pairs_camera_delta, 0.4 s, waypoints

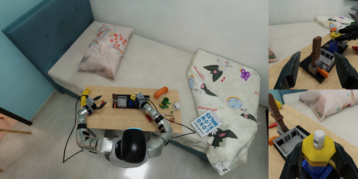R -7 61 1136, -66 -49 56, 73 -59 35, 48. L -228 74 1055, 77 -55 32, 63 69 -36, 59. Camera 1226, 2 -48 -87

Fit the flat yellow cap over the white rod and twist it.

R: position x=+0 y=+7 z=+15 rotation rx=+0.9 ry=-0.7 rz=-0.2 grip=-44 | L: position x=+0 y=+0 z=+0 rotation rx=+0.0 ry=-0.1 rz=+0.0 grip=+1
